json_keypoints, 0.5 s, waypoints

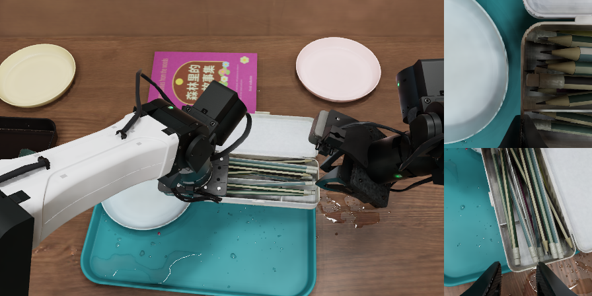R 294 -138 167, 18 57 -80, 95 -30 0, 27. L 314 61 93, 24 1 -97, -5 -100 -2, 2. Camera 1 -14 729, 52 5 -85, 4 -100 -4
{"right": {"points": [272.6, -206.4, 263.5, 272.0, -130.7, 167.5, 316.7, -144.9, 167.5]}, "left": {"points": [285.4, 59.5, 209.3, 313.4, 49.7, 92.5, 314.6, 71.6, 93.0]}}

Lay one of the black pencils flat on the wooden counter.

{"right": {"points": [302.4, -162.2, 263.9, 279.4, -104.6, 158.6, 325.2, -107.9, 156.8]}, "left": {"points": [285.3, 59.4, 208.9, 312.8, 50.5, 92.0, 313.9, 70.5, 92.4]}}
